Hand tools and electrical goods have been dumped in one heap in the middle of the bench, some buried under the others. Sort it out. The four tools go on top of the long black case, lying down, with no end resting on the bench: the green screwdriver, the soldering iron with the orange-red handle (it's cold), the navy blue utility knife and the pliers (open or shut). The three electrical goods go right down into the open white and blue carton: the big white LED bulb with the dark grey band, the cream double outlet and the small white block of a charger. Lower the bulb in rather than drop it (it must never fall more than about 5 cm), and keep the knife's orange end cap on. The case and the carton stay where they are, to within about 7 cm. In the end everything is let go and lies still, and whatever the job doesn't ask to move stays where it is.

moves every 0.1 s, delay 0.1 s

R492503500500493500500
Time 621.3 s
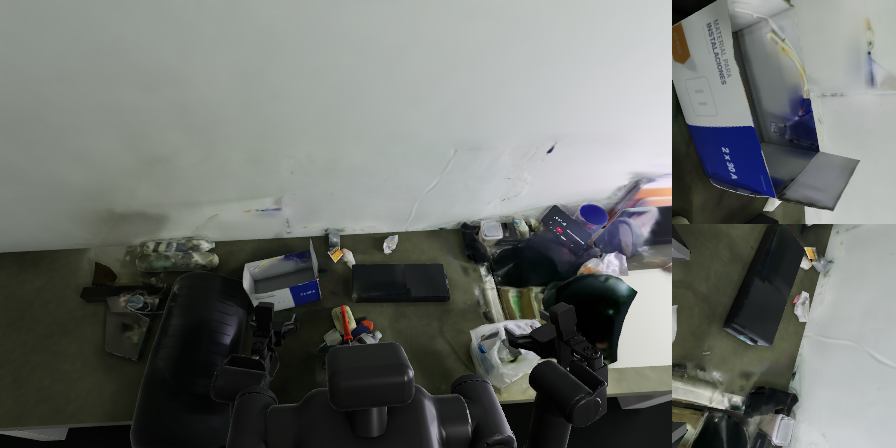C555 R614754349466559574590498543107e604772256 L448787366506557582600502491107e439782251

R484506500501486500500
R473512500501475501491
R464515499500468502491e507491489
R460517499500464502487e517485490
R460520497499462501492
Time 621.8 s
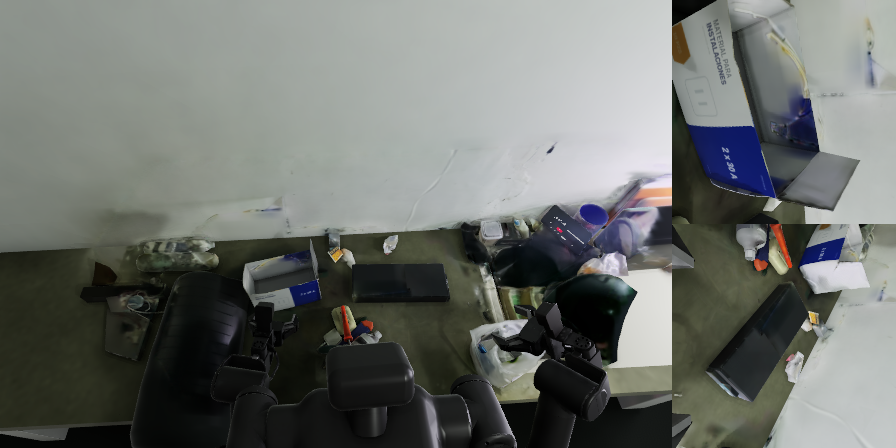C555 R601758348439557555565497576098e605770255 L448787366506557582600502491107e439782251

R458520498499460502489
R457519499499460502492e533481519
R456518500499460499489e540474526
R457520498498460496493
R457518498499460494491
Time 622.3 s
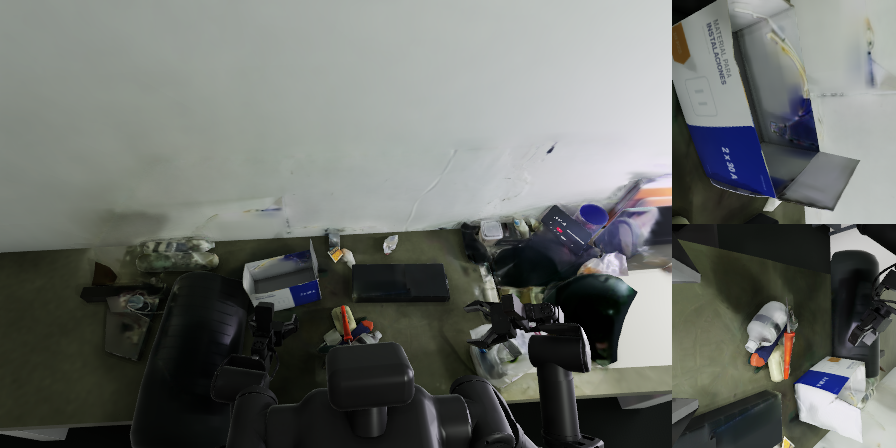C555 R579767346418557501500498600083e619761264 L448787366506557582600502491107e439782251

R458515499501460492494e533467559
R458513500504460490493e529462565
R461515499505461488500
R460513501507462489494
R458511503510462490500e489480574
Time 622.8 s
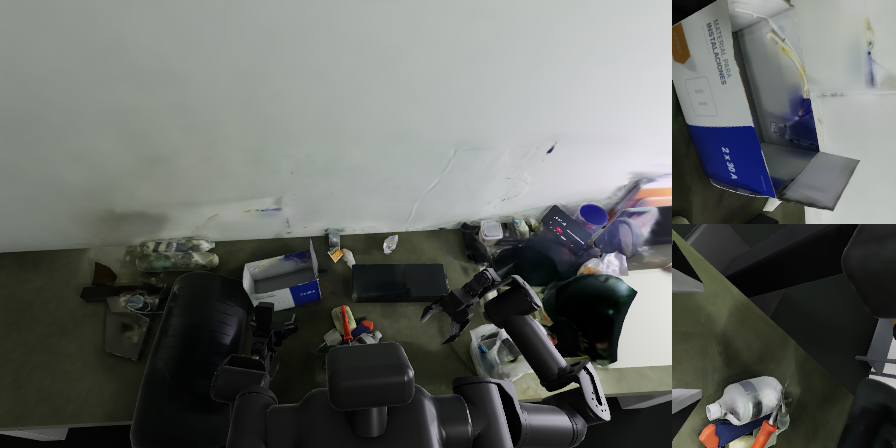C555 R558775344445570454435499576072e628749295 L448787366506557582600502491107e439782251

R459511503512461491494e483474574
R460512503513460492500
R457512504514458494494
R458511504514460495500e456476565
R460511504515462497494
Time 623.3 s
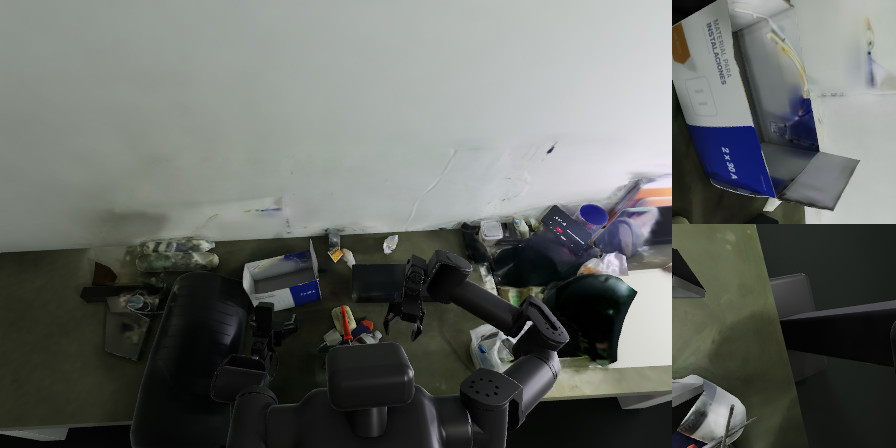C555 R537781343490585448401498516064e614741328 L448787366506557582600502491107e439782251

R460512504515462499500
R459512503514462501494e445486539
R459512504513462503500e443487532
R458512504513462505494
R457512503512462506500
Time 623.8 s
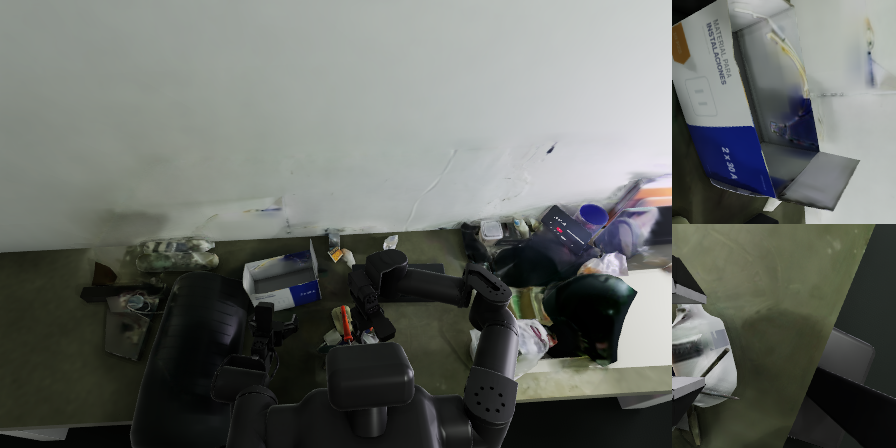C555 R517788345514596474414499449056e587735347 L448787366506557582600502491107e439782251

R457512502510462508494
R456513502509462510500e446494508
R459512501507466510495e452494504
R464509503506468509500
R472507501503477507500
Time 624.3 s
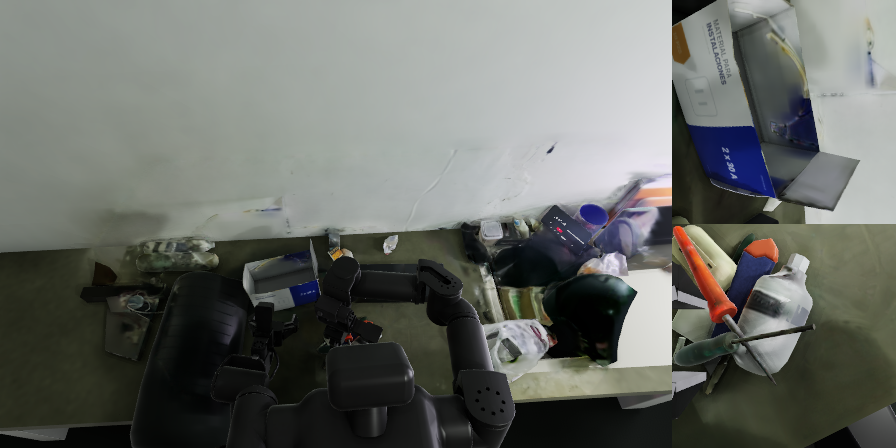C555 R496794346506600499465501407048e561734351 L448787366506557582600502491107e439782251

R479505499501485506500
R490502500500493503500e491498499
R497501499e498494502
R500499502
hold
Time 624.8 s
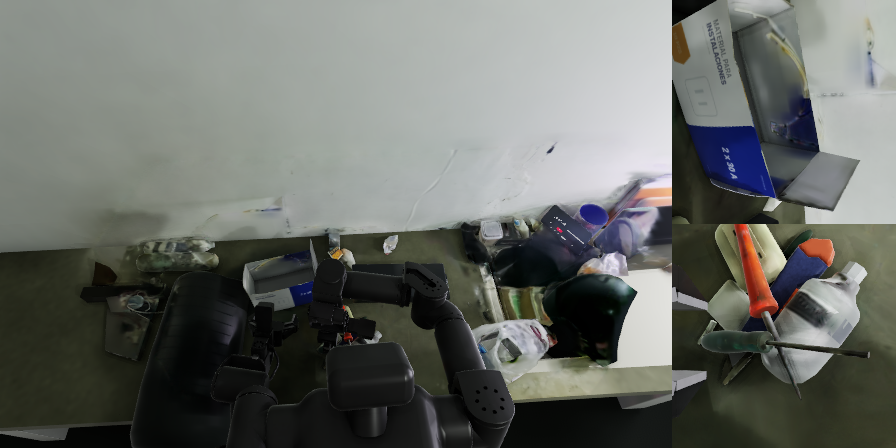C555 R489796346500600501483501402047e553736349 L448787366506557582600502491107e439782251

hold
hold
R500506500
R499512500
R498515498
R498510499
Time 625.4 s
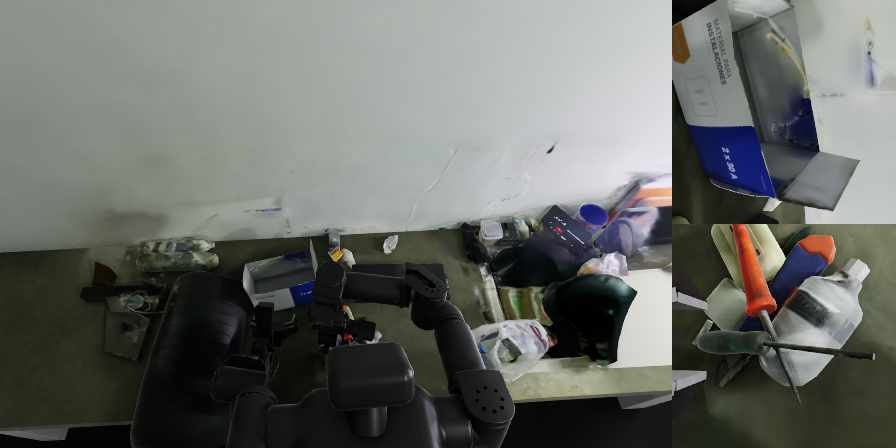C555 R489799346499600501483501402047e553736349 L448787366506557582600502491107e439782251

R499509500
R500512500
R500514499
R499515498
R499514498
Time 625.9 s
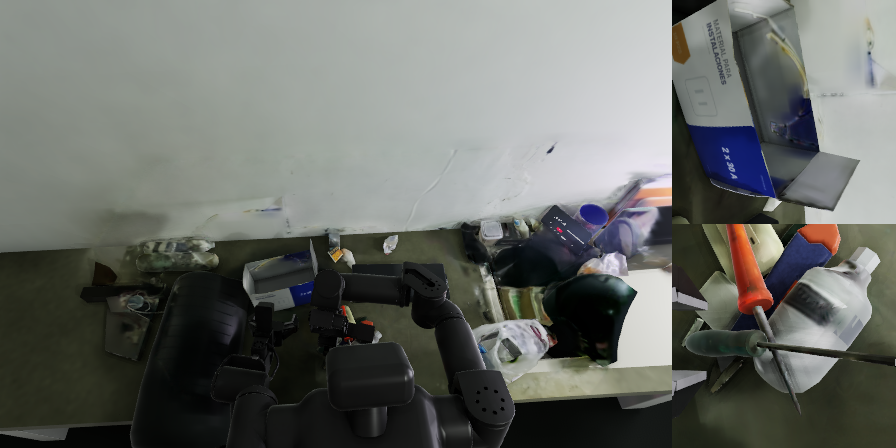C555 R489806346499600501482501402047e552735349 L448787366506557582600502491107e439782251

R500513499
R500514500e500493502
R500515499e500494502
R501509501
R500509500
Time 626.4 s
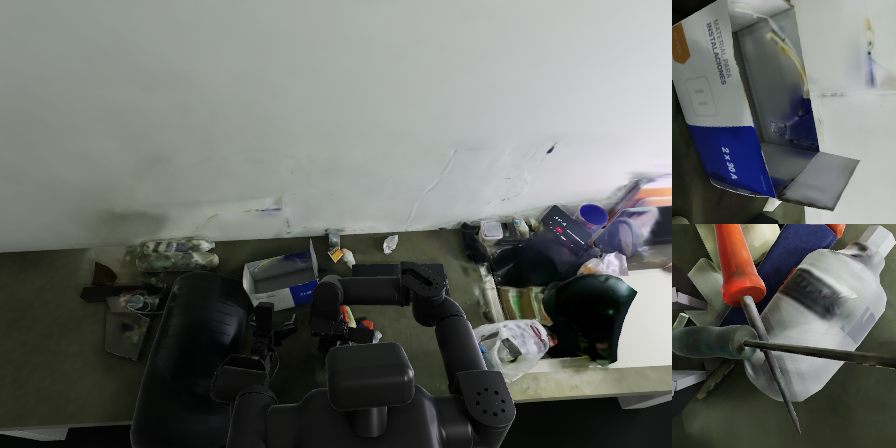C555 R489812345499600501482501402047e552734350 L448787366506557582600502491107e439782251

R499511499
R499508498499500499460
R499503498499500499460
R499500499500500499465
R499500500500500499476
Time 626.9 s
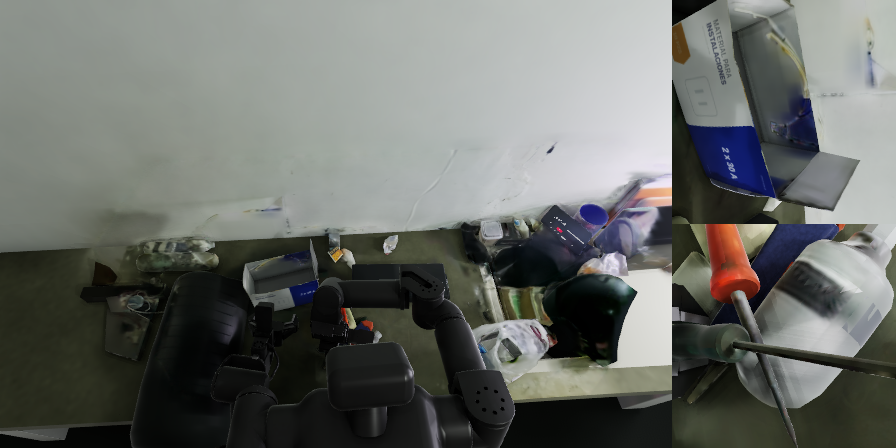C555 R489816345499600502483501402025e552736349 L448787366506557582600502491107e439782251

R499501499499500499476
R499501499499500499476
R499493500e500491503
R499487500e500485505
R499477502
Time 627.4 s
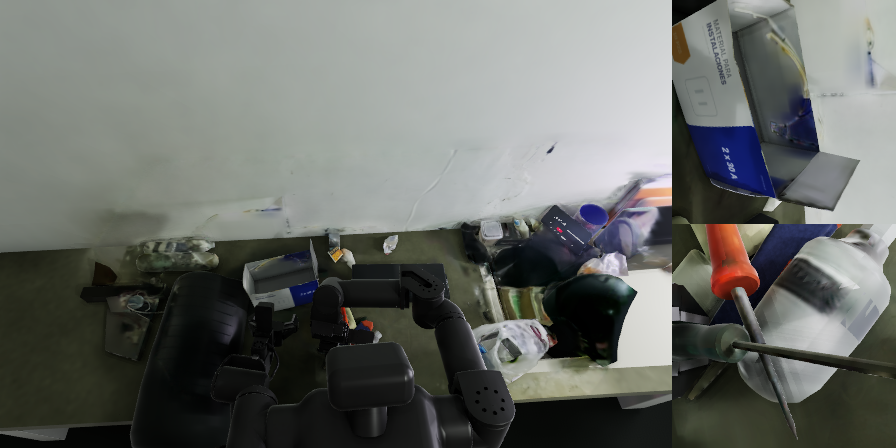C555 R489814345499600500482500402025e552734349 L448787366506557582600502491107e439782251

R500471502
R499472502e500468508
R500477503e500468507
R501487503
R501495502
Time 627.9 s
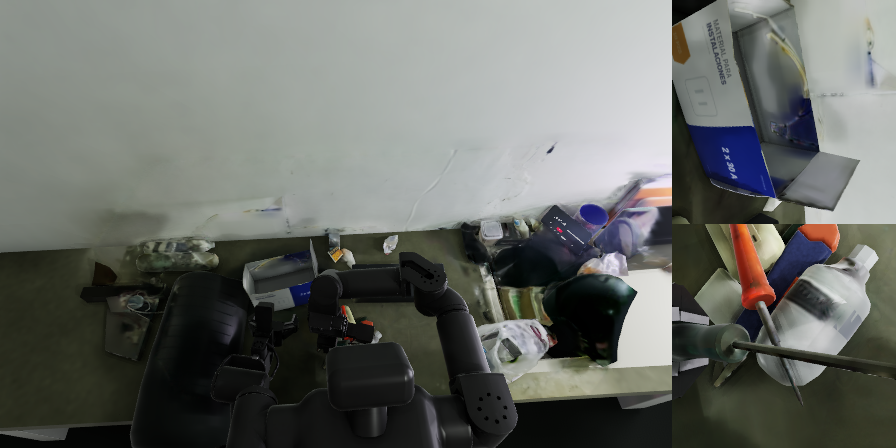C555 R489803345500600501482501402025e552724352 L448787366506557582600502491107e439782251

hold
hold
hold
R507495507501506502490
R515490514501512504490
R530482528503522506490
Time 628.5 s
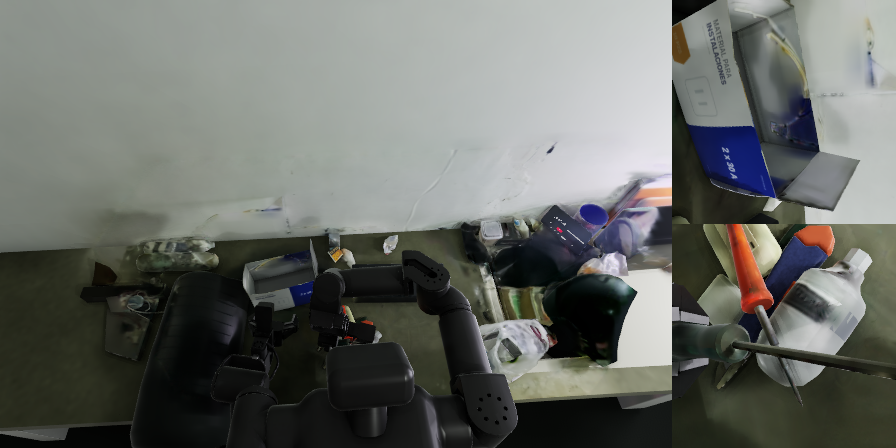C555 R490801347498600501477501403025e557722353 L448787366506557582600502491107e439782251

R538476535504529507490
R547477542506533507490
R549481544507535508490
R552488544508536507490
R552493544508536506490
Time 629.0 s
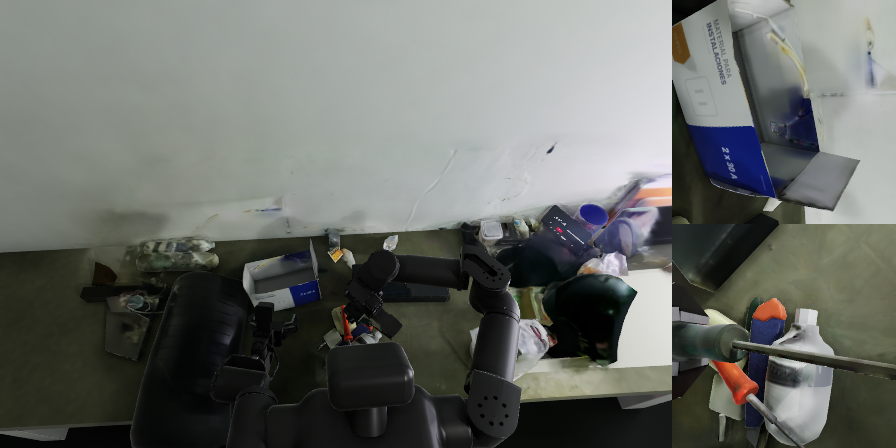C555 R510791367489598515429503430025e588719350 L448787366506557582600502491107e439782251

R552501543509535505490
R552506544509535503490e539518473
R552510541509534502490e529520475
R551511542509535502490
R552511541509535500490
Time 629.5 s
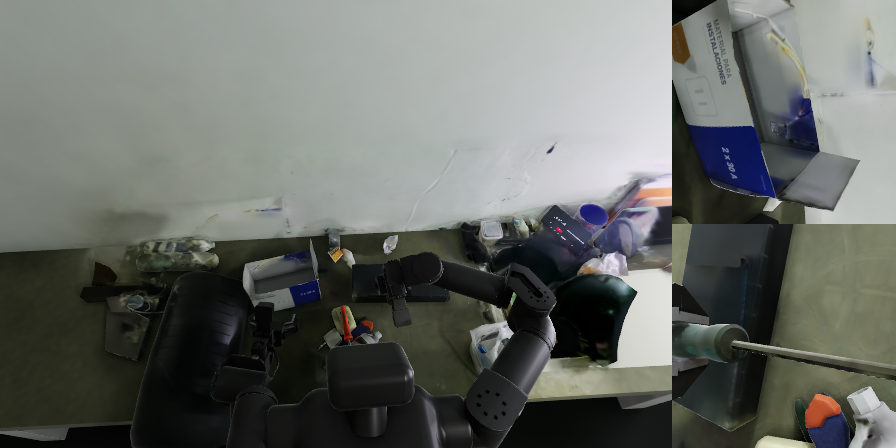C555 R535793390499593536401504487025e610725339 L448787366506557582600502491107e439782251

R553510543509534499490
R550513541508533497490
R548514539508532496490e493519500
R528521523505519498490e492520500
R512527508501508500490
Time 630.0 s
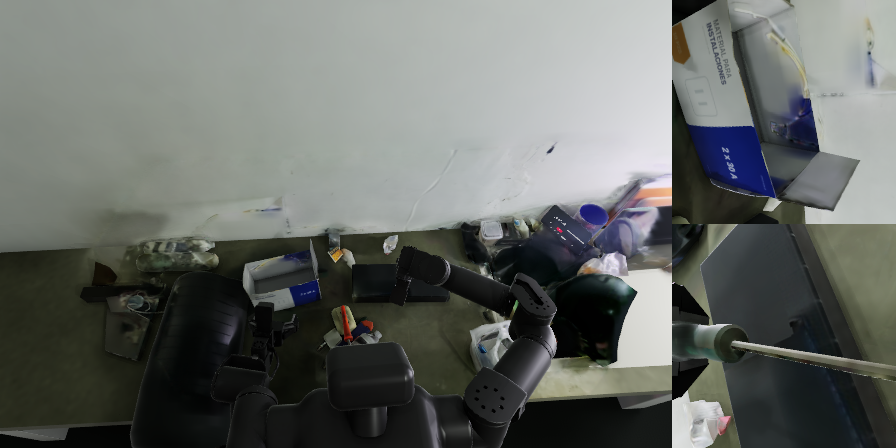C555 R559798412525586544410505543025e611732336 L448787366506557582600502491107e439782251

R503524501
R501518501
R501510500500500500514
R501504500500500500514
R501500501501500500512
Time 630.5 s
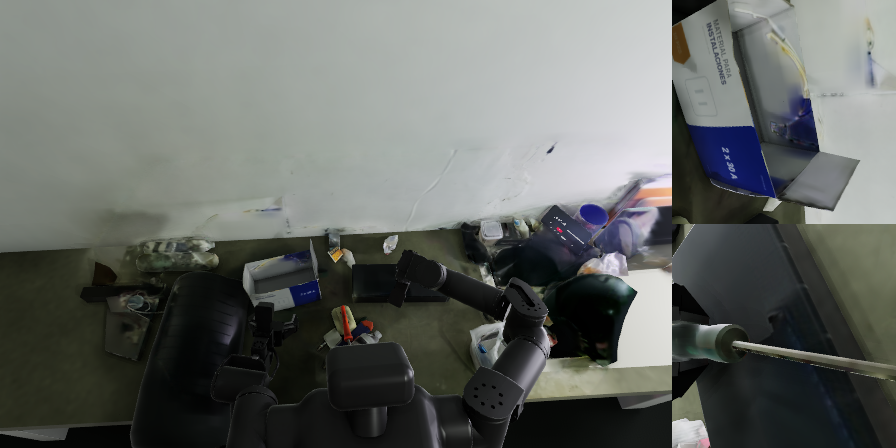C555 R560807413526587543411504546030e609736336 L448787366506557582600502491107e439782251

hold
hold
hold
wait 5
R499489499
R498478498499499500500
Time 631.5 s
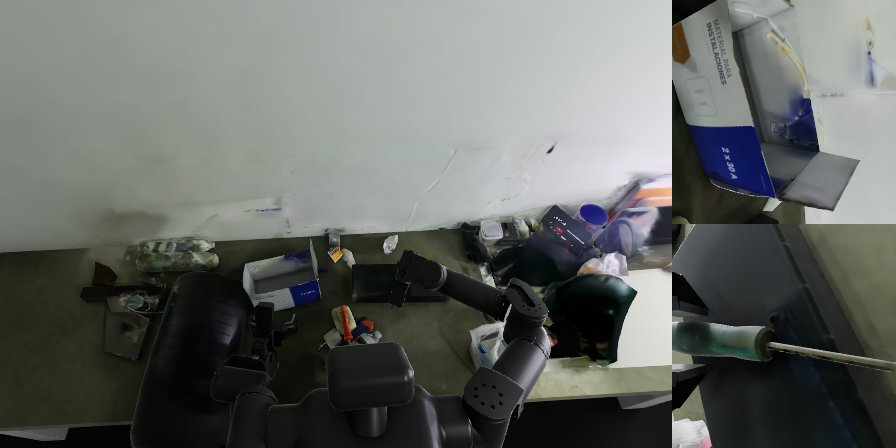C555 R561807413527586543412504546037e609736336 L448787366506557582600502491107e439782251

R483466489496495502500
R470461480493492504500
R457465471490488506500
R452472466489486507500
R447479463487485506500
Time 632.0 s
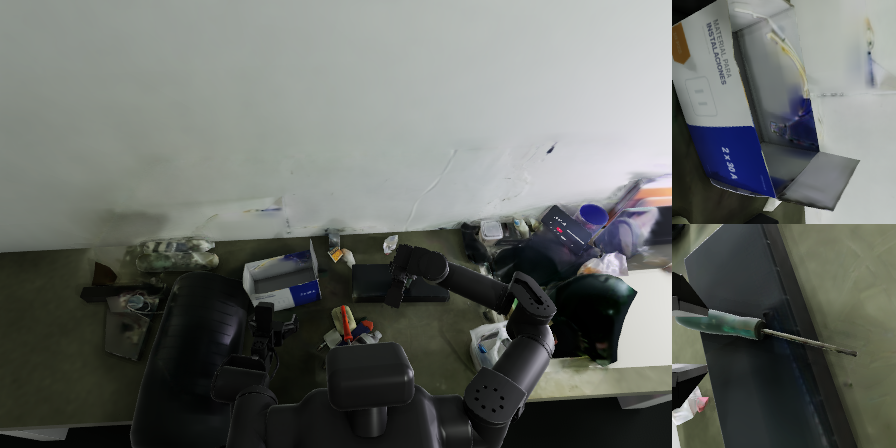C555 R548793401517593533406505534037e610731337 L448787366506557582600502491107e439782251

R447483462486484505500
R446490461486484505500
R446496461486485504500
R446504460486485503500
R448510461486485502500
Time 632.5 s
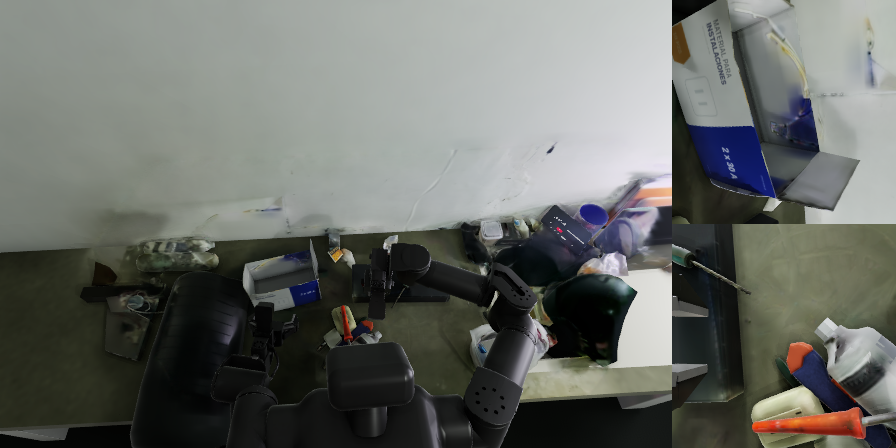C555 R525788382504599513400503509037e601731343 L448787366506557582600502491107e439782251

R453514463486487501500
R457514466487488500500e461501514
R469511475491491499500e470494511
R480506485495494499500
R491502494497498499500
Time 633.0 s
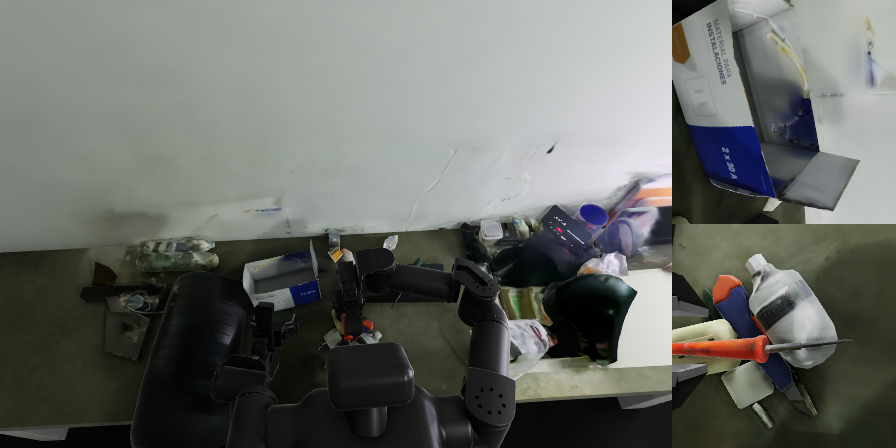C555 R502794362503599490401501486037e582733349 L448787366506557582600502491107e439782251

R496500498
R500500501
hold
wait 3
R500507499
R500515498
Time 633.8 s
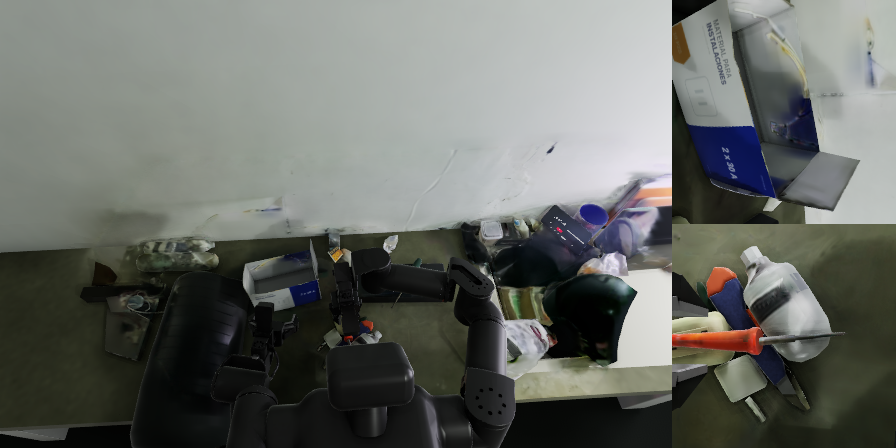C555 R501795361503599488401501485037e580733350 L448787366506557582600502491107e439782251

R500526496500499501500
R500531495e499507498
R501527495e498504499
R502520498
R501515499
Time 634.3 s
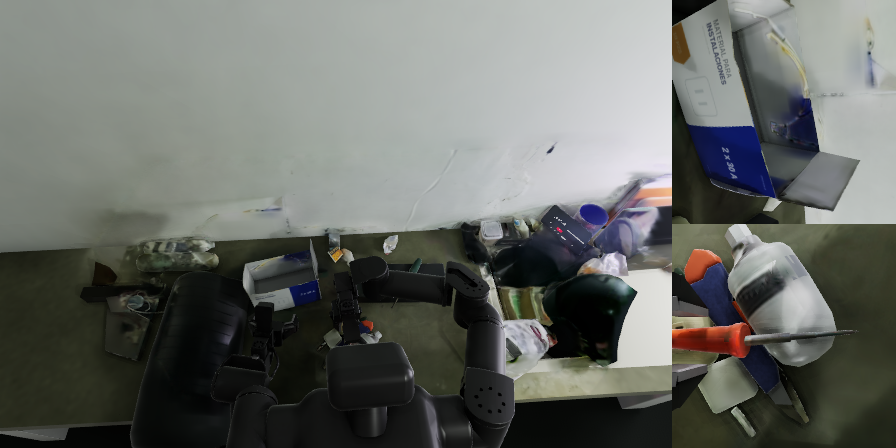C555 R501806360502599488401500484037e579736349 L448787366506557582600502491107e439782251

R500514498
R500508498500500500463
R500503499500500500463
R500501500500500500475
R500500500500500500477
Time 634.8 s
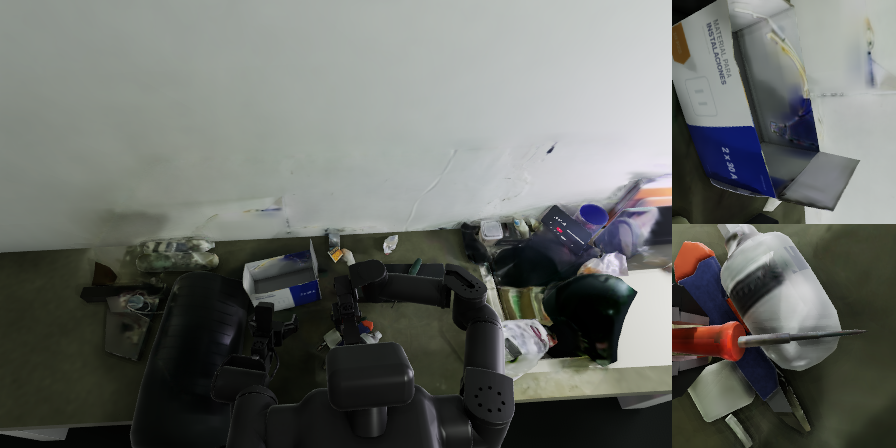C555 R501810360503599488401501484025e579737349 L448787366506557582600502491107e439782251

R500500500500500500477
R500500500500500500477
R500494500
R500487500
R499476501
R499469502
R499470502
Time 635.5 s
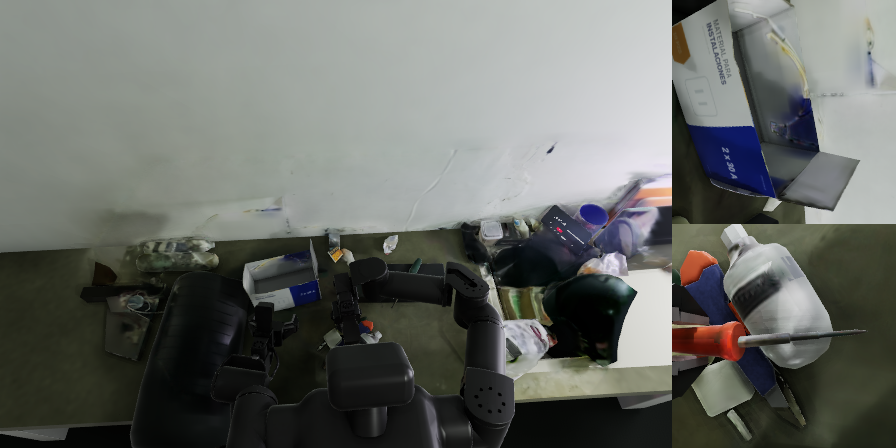C555 R501804359503599488401501484025e580735349 L448787366506557582600502491107e439782251

R499475502
R500486501
R500494501e501492502
Re501493502
hold
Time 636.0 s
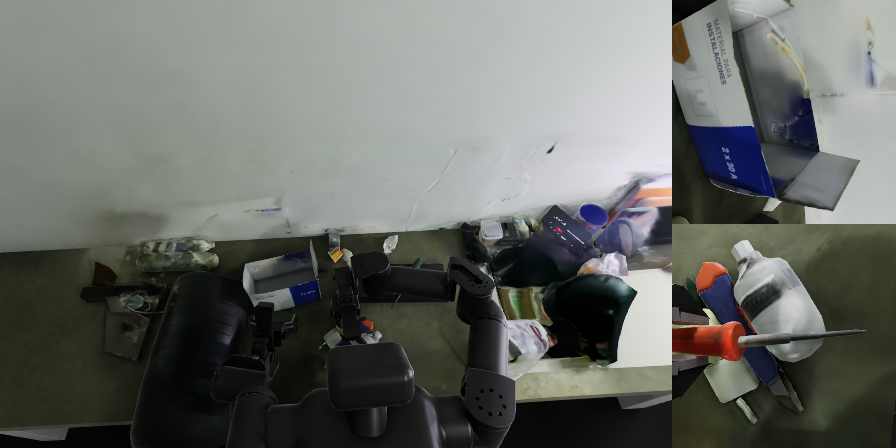C555 R501797359503599488401501484025e581732350 L448787366506557582600502491107e439782251

hold
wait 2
R507500508501503500490
R514500516502506500490
R525500529504511500490
R532500537505515500490
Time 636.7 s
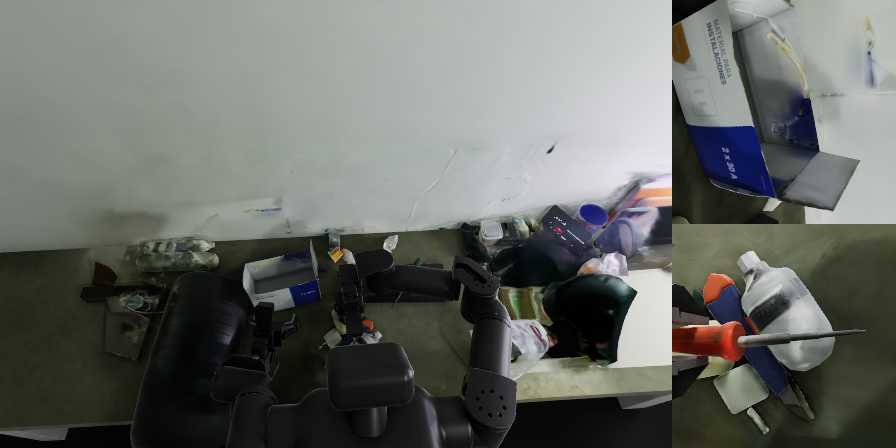C555 R505797363502599490401501490025e584730350 L448787366506557582600502491107e439782251

R540501544505517500490
R543501546505518500490
R545501548506519499490
R544501548506519498490
R543501547505518498490
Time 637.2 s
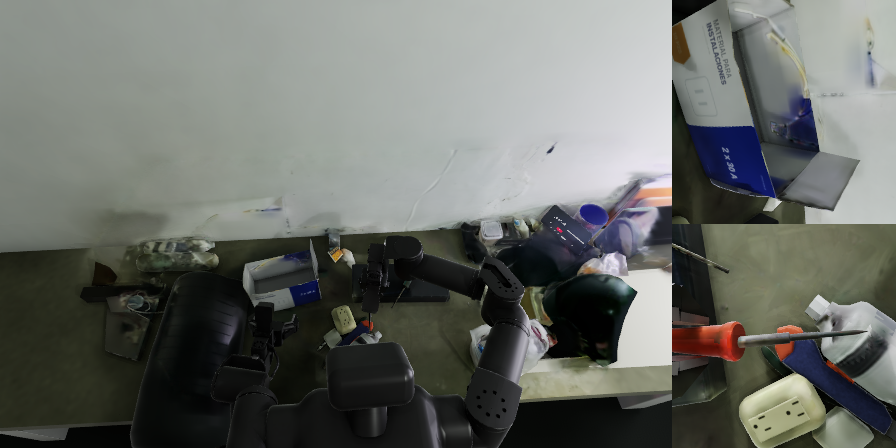C555 R524798385501600498402501520025e596728346 L448787366506557582600502491107e439782251

R544501547505518498490
R541504544505517498490
R537508540505516498490
R521515523503509499490e497511499
R508522507501503499490e495515499
